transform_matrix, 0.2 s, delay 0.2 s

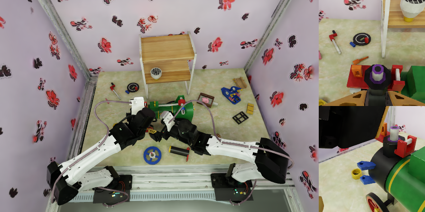R 235 70 220, 55 81 -22, 82 -57 -4, 93. L 288 150 266, 89 7 -46, 6 -100 -2, 18. Camera -129 44 961, 53 1 -85, -1 -100 -2
right matrix: 0.159 0.820 0.550 0.235 0.156 -0.571 0.806 0.070 0.975 -0.043 -0.219 0.220; gripper: 0.093
left matrix: 0.456 0.063 0.888 0.288 0.008 -0.998 0.067 0.150 0.890 -0.024 -0.456 0.266; gripper: 0.018

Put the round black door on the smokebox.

right matrix: 0.159 0.820 0.550 0.234 0.155 -0.571 0.806 0.070 0.975 -0.043 -0.218 0.220
left matrix: 0.451 0.058 0.891 0.289 0.014 -0.998 0.058 0.148 0.893 -0.014 -0.451 0.268; gripper: 0.016
